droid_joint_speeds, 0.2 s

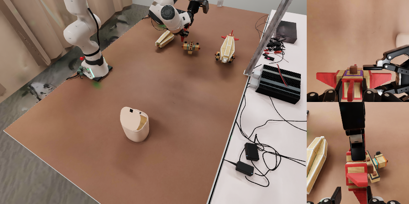R joints 2 8 27 -127 61 137 -105, 475 -135 232, -3 72 -70, 100 -2 -6, 43. L joints -12 30 -41 -105 -36 158 -13, 485 -71 255, 2 -72 -69, 2 -69 72, 31. Camera 861 -1146 848, -33 52 -78, 87 50 -3

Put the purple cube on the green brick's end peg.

[-0.15, 0.16, -0.23, 0.68, -0.53, -1.06, 1.44, 0.66, 0.00, 0.00, 0.00, 0.00, 0.00, 0.00, 0.00, 1.00]
